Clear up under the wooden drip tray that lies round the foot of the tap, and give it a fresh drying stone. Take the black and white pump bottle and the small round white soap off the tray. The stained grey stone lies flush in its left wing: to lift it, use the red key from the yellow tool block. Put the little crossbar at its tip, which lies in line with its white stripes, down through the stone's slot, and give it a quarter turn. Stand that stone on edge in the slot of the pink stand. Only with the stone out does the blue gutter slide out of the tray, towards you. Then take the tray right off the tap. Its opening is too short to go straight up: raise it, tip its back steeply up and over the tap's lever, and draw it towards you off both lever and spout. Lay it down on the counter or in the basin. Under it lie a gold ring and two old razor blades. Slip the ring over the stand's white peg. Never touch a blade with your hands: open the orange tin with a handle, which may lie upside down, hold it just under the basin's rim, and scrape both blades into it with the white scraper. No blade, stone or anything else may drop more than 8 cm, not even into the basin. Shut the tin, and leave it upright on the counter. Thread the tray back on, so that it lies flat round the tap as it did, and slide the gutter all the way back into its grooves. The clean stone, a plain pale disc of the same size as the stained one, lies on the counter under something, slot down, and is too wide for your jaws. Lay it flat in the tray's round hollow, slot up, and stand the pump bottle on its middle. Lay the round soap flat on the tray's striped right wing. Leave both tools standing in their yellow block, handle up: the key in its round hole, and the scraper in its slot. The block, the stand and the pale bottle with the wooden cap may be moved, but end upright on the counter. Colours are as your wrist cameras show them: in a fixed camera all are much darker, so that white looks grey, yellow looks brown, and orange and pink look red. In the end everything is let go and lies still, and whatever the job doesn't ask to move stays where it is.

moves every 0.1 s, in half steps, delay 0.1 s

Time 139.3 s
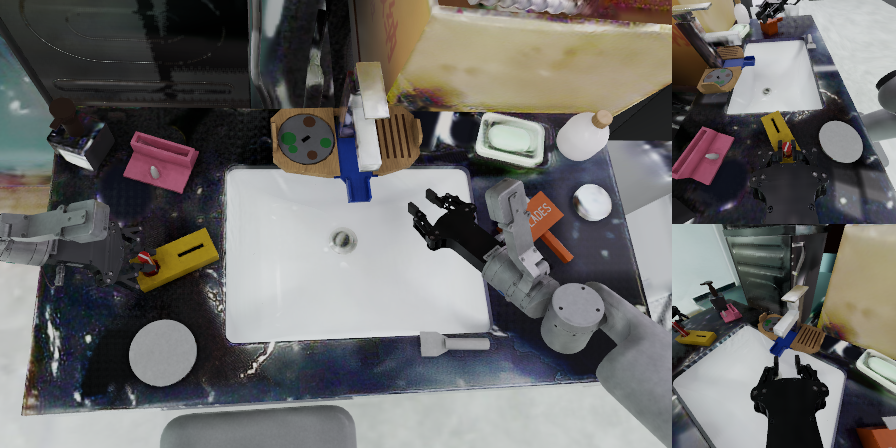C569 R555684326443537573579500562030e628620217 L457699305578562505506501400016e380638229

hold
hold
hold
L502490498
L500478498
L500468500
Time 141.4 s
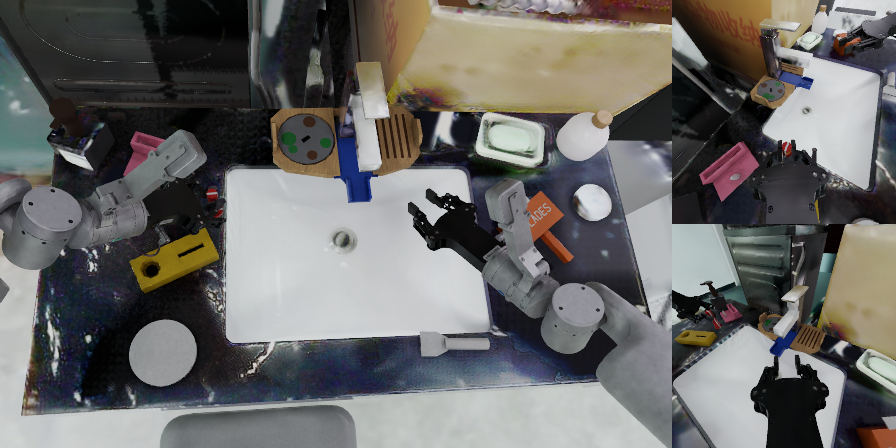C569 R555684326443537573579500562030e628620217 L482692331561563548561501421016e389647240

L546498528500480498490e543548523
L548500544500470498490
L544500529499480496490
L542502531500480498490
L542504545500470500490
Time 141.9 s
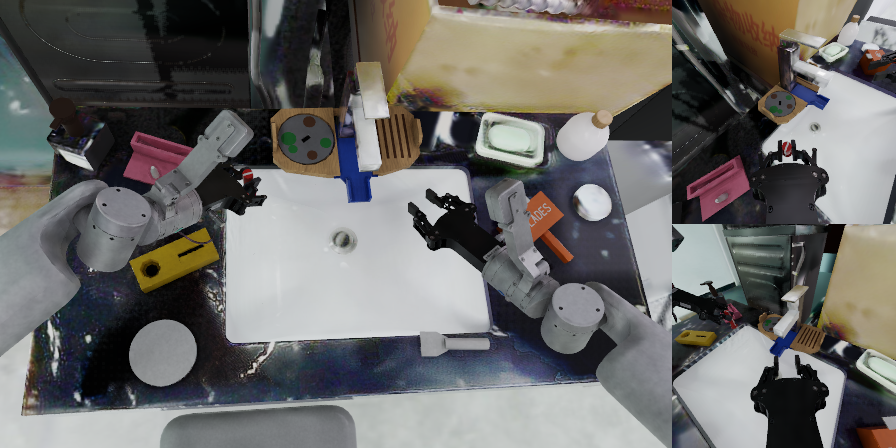C569 R555684326443537573579500562030e628620217 L492693340550563560576501435016e401657247

L544498531500480498490
L540500529500480498490
L535502538500474500490
L546502528500478498490
L524500517500488498490
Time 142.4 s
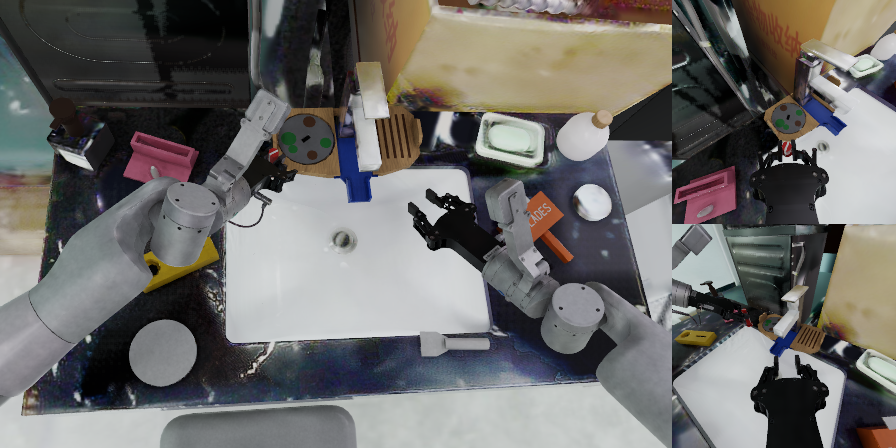C569 R555684326443537573579500562030e628620217 L503693348536562569588502453016e417665253

L518500516500490498490
L515500520500488498490
L522500515500490498490
L514500514500490500490
L512500513500492498490
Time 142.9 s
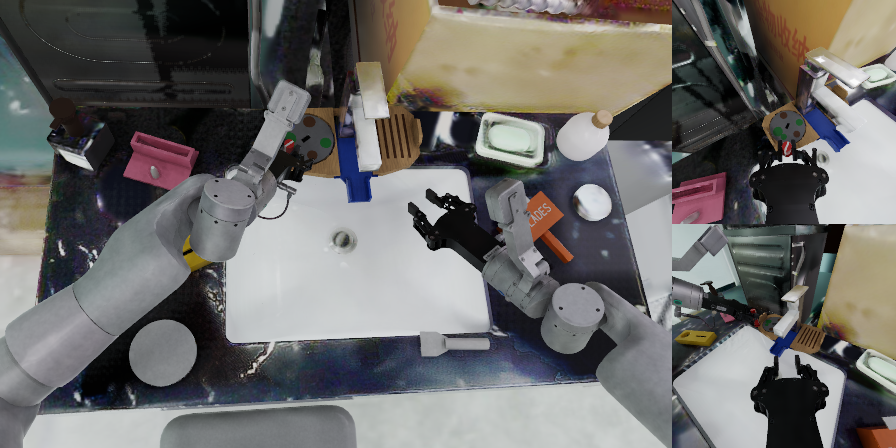C569 R555684326443537573579500562030e628620217 L507694352530562572592501460016e426667256

L510498513500492498490
L505500511500492500490
L509498511500494500490
L507498511500494498490
L505496507
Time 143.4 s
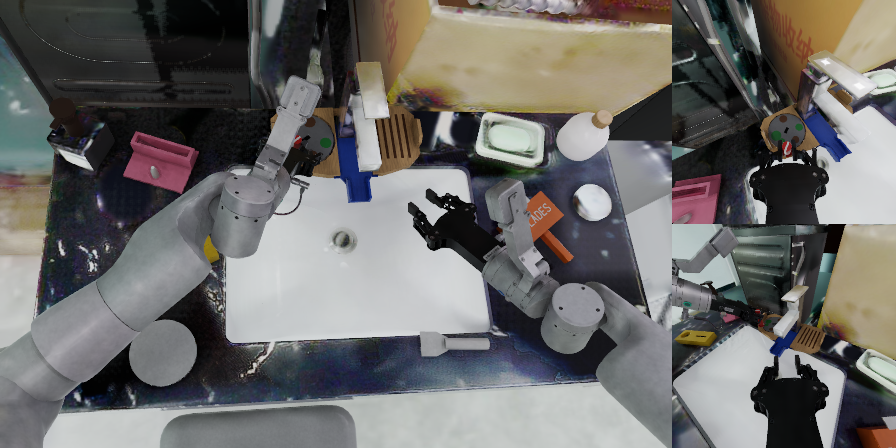C569 R555684326443537573579500562030e628620217 L510694354527562573594500465016e431667257

L501498504
L496498502
L496498502
L498498502
hold
L498498502
L496498502
L496498502
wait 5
L506502517500502500490
L513504537500504500490
L518502544502506502490
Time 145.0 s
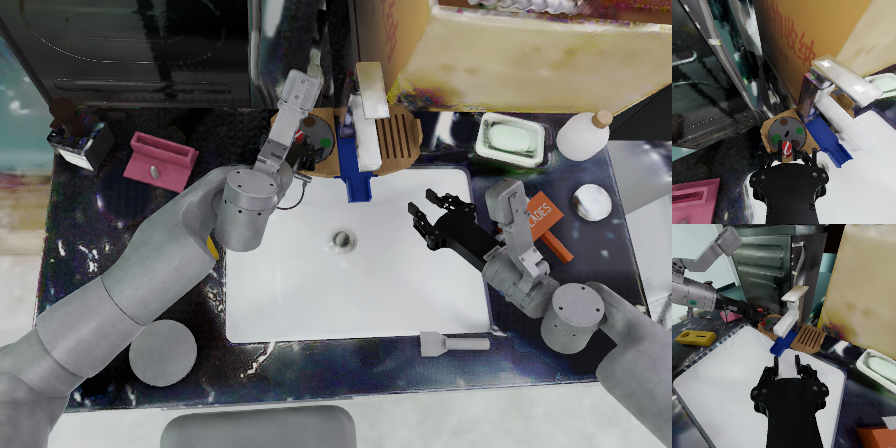C569 R555684326443537573579500562030e628620217 L511694358528562573594500465016e433666259

L517502540502506502490
L511502525
L508506515
L508514513500504500490
L507514507
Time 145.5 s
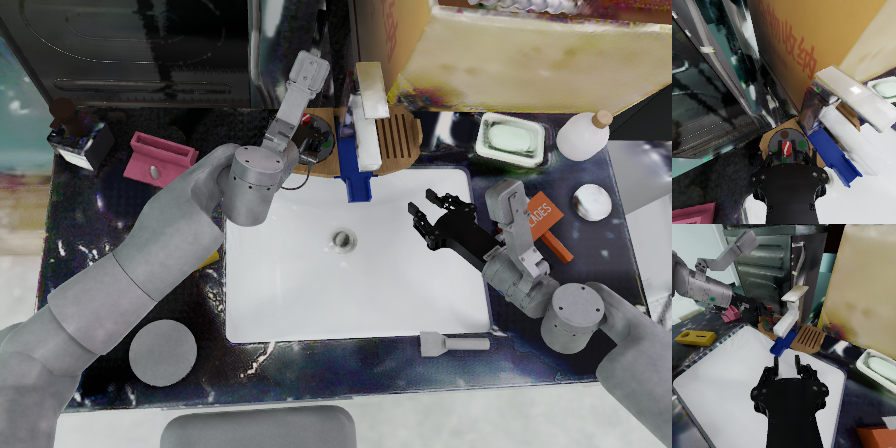C569 R555684326443537573579500562030e628620217 L513696365530562573592500462016e436662262

L500510502
L502506500
L500504500
L504504499
L508504499e499490508
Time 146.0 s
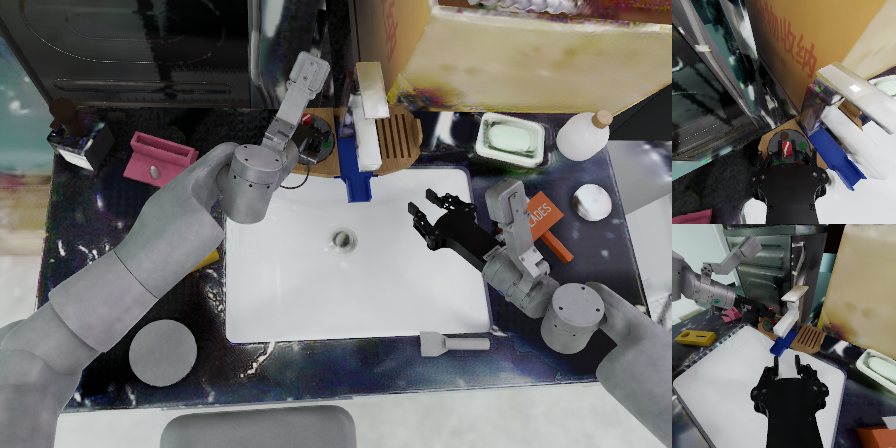C569 R555684326443537573579500562030e628620217 L513697366530562573592500462016e436661263

L506504501e497486508
L497502504
L499502504
L506502501
L502504498
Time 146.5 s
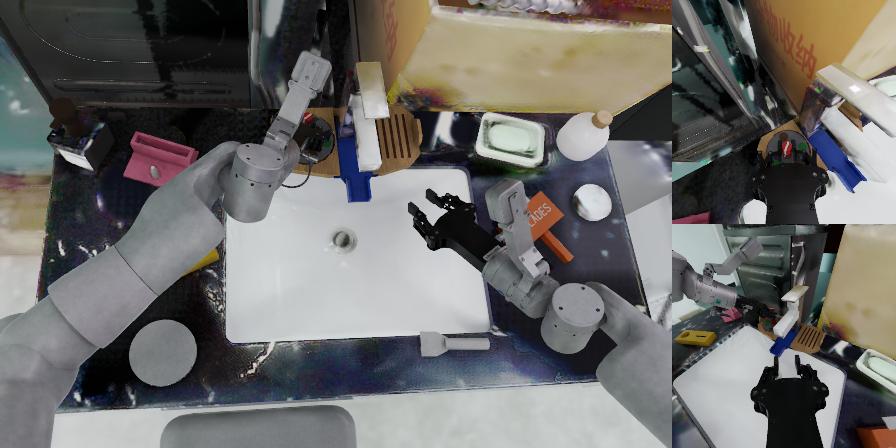C569 R555684326443537573579500562030e628620217 L514697366530562573592500462016e436660264

L499504496
L500506498
L500510498
L500508498
L500506498
